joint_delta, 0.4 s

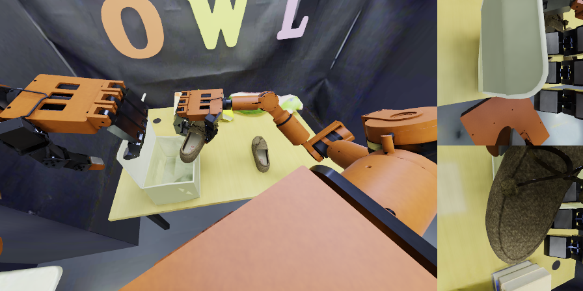R joints 136 -54 -113 -97 90 47 -43, 502 -198 251, -6 -17 -98, -100 -5 7, 59, tips -130 -38 143, -174 -126 127, -145 -150 125, -111 -168 115. L joints -152 -91 -78 65 -103 -106 -117, 406 82 407, 10 22 -97, 34 -92 -17, 44, tips -133 60 129, -138 110 127, -113 136 127, -89 161 115. Torso joints 553. Base. Head -32 50. Camera 80 -30 709, 55 -34 -77, -53 -85 0

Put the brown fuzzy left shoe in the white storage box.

R451341483396107480716499t500500500i500500500m499500500r500500500 L500500500500500500500499t500500500i500500500m500500500r501499500 E501500
